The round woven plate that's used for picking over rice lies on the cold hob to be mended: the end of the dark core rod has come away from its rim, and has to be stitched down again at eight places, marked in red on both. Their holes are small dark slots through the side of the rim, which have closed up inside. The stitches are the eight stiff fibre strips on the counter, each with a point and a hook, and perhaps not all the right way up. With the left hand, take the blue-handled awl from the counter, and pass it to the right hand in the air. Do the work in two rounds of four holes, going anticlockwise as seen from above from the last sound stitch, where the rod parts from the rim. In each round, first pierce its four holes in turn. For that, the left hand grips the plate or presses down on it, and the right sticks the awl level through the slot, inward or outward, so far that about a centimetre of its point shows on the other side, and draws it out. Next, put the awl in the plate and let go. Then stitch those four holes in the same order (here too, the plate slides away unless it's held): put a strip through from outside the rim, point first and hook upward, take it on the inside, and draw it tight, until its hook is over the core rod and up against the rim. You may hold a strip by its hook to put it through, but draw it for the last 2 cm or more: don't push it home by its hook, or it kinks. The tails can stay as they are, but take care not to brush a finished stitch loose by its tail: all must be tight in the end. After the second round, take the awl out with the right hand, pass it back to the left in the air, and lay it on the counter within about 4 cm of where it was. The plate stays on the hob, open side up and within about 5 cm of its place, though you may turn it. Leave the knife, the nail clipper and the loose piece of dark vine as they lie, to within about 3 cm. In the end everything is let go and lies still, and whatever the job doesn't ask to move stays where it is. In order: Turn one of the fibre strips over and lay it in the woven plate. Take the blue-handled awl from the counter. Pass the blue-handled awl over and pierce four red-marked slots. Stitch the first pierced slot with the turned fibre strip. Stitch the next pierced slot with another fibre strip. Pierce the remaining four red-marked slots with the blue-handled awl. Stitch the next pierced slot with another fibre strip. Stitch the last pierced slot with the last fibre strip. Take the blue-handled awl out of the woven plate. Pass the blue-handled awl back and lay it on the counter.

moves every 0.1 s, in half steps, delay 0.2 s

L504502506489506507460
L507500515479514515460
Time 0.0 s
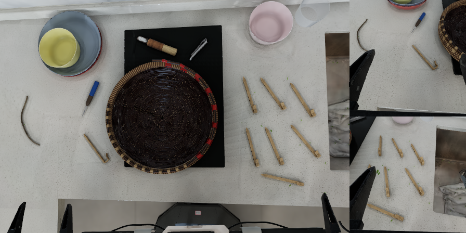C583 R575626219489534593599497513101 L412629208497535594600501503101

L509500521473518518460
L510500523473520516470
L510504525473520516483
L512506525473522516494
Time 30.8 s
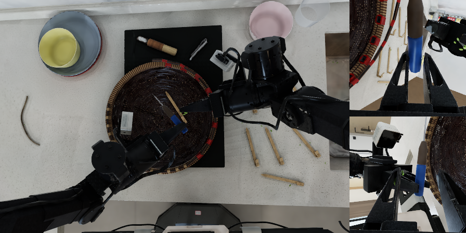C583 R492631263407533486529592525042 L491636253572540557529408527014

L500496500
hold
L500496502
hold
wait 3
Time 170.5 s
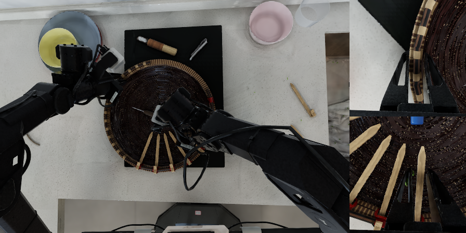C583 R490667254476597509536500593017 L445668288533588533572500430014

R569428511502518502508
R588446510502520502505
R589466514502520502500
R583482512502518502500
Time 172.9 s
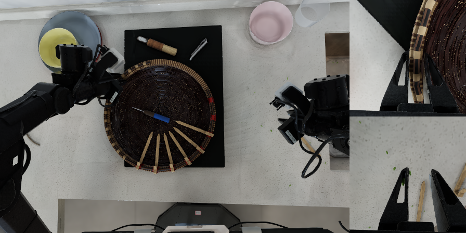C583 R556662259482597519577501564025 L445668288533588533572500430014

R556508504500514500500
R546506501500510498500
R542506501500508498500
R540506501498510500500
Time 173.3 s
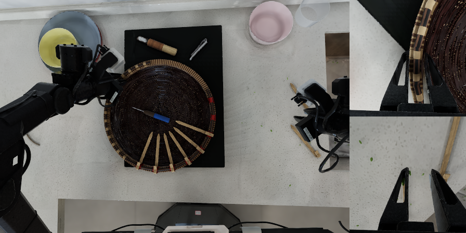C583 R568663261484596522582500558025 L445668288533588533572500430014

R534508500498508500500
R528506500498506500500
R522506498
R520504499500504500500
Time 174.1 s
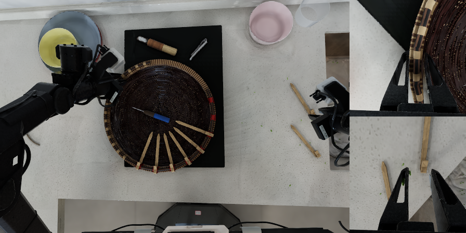C583 R577665261486596523586500551025 L445668288533588533572500430014

R506502498
hold
hold
hold
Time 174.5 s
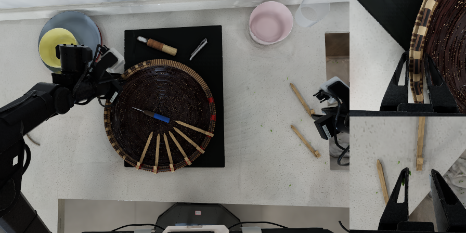C583 R579666262486596523586500551025 L445668288533588533572500430014

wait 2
R502530498
R502558498
R501562492
R499550490494502500500
R498528494
R500516498
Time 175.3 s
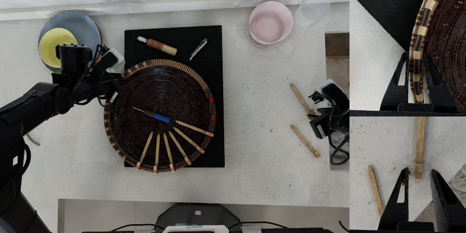C583 R579674262486596523586500551025 L445668288533588533572500430014

R498508498498500500475
R498504498500500500475
R498500500500500500487
R498500500500500500493
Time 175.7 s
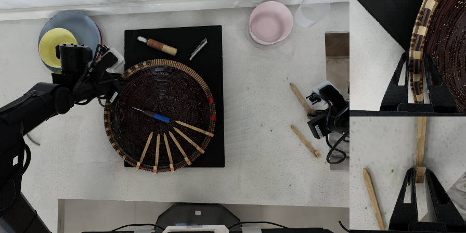C583 R580676261486596523586500550007 L445668288533588533572500430014

R500500500500500500493
R498500500500500500493
R496460500
R494420500500496500493
R478424506504482500493
R463450513510470499493
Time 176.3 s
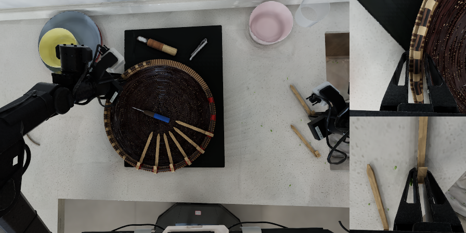C583 R578669260486597519585502552007 L445668288533588533572500430014

R450480501504464500493
R446492494500460500493
R446494496502460500493
R446496498502462502493
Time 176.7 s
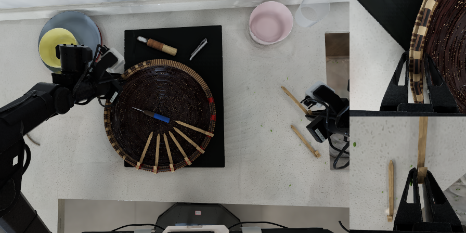C583 R571665260482597518572501570007 L445668288533588533572500430014

R446496496500462502493
R446498496500460500493
R446500496500460500493
R446500494500460500493
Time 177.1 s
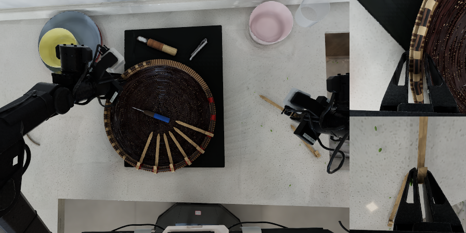C583 R560664259477596513550500586007 L445668288533588533572500430014

R446500494500460500493
R448500494498464500493
R466500498498478500493
R472500498500480500493
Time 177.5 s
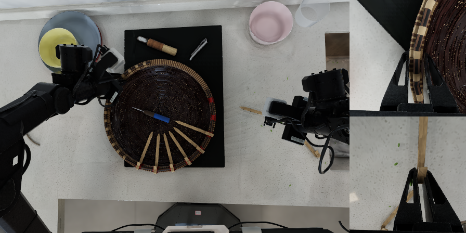C583 R549664258474596506524500597007 L445668288533588533572500430014

R472500498500478500493
R470500498500480500493
R476502498500484500493
R482502499500490500493
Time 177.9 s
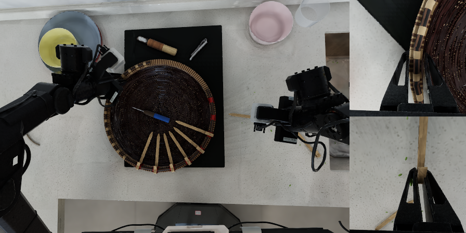C583 R544664257474596503511500599007 L445668288533588533572500430014

R484504501
R484504501500496500493
R484504501
R486502501
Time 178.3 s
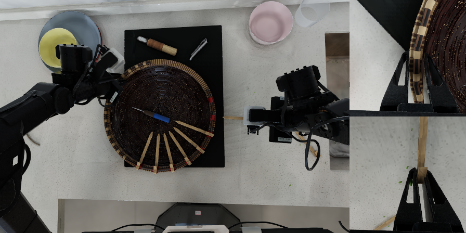C583 R542665257474596502507500600007 L445668288533588533572500430014

R492502501
hold
hold
hold
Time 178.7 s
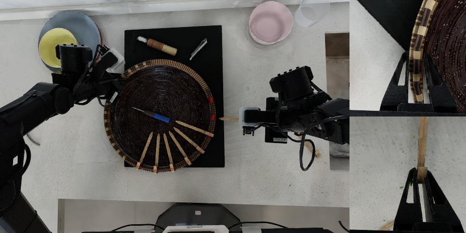C583 R540665257474596501506500600007 L445668288533588533572500430014

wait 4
R490500501
R480500503
R474500502
R474502500
R466502500
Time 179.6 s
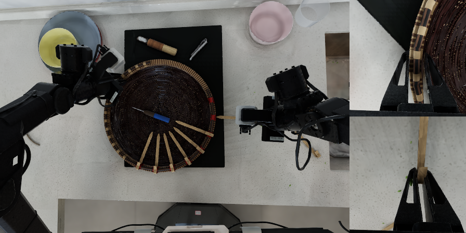C583 R537665258474597502507499600007 L445668288533588533572500430014

R458500501
R448500502
R440500504
R442502502
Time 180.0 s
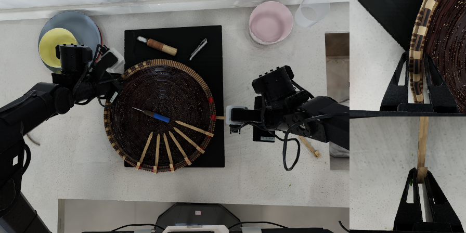C583 R529665258475597502507500600007 L445668288533588533572500430014

R444502502
R462502501
R478502500
R494502500500500502515
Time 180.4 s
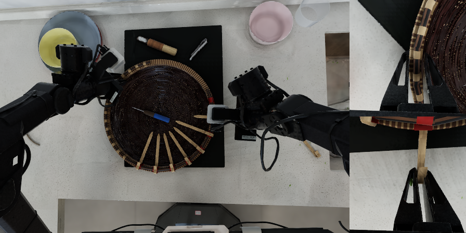C583 R521665258474597502507500600007 L445668288533588533572500430014

R498502500500500502515
R502500498500500500512
R500500498
hold
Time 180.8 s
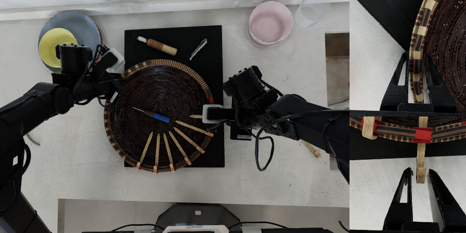C583 R520665259473596502507500600021 L445668288533588533572500430014

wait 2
R490466499
R480432501
R453440507
R443466512
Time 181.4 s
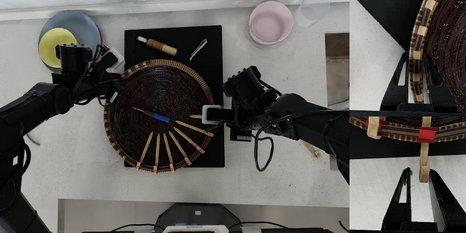C583 R517659258474597501507501600021 L445668288533588533572500430014

R446492504
R458506499
R470506500
R482512501
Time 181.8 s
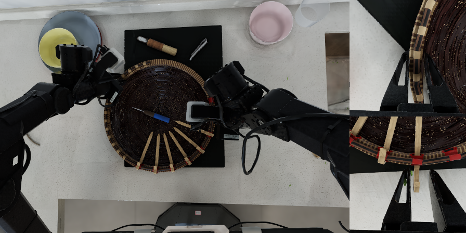C583 R509656259473596503507499600021 L445668288533588533572500430014

R488518501
R490520499
R488518499498498498500
R490516501
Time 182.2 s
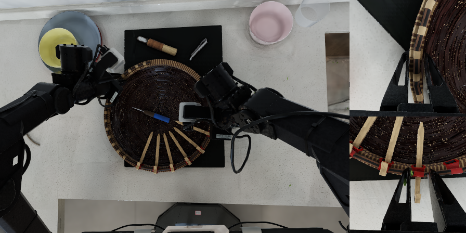C583 R506658259473596502507500600021 L445668288533588533572500430014

R490516503
R492516499
R494510500
R496504502
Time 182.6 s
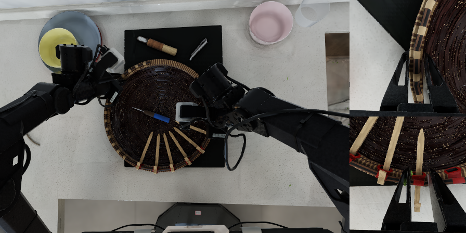C583 R505661259474597501506501600021 L445668288533588533572500430014

hold
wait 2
R496522502
R494544502
R498542498
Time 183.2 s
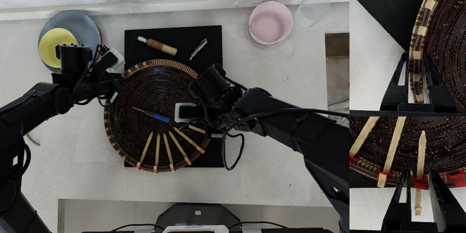C583 R504662260473596502506500600021 L445668288533588533572500430014

R502528494
R502510498500498500478
R500502500502498500478
R502500498500500500491
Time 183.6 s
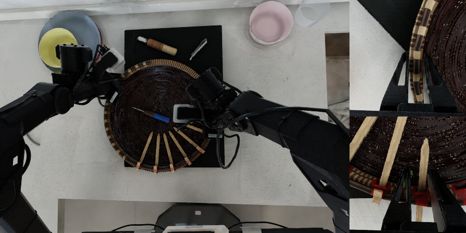C583 R503667259474596501505500600008 L445668288533588533572500430014

R502500498498500500493
R504500498498500500493
R500500500500500500493
R490500501
R478500500
R470500502
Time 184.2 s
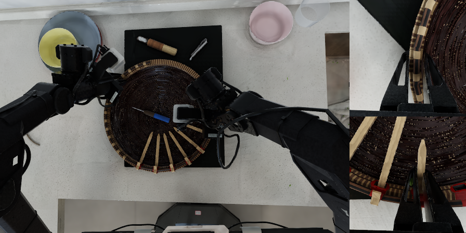C583 R503667259474596501505500600007 L445668288533588533572500430014

R466500502
R466500502
R466502504
R464500504
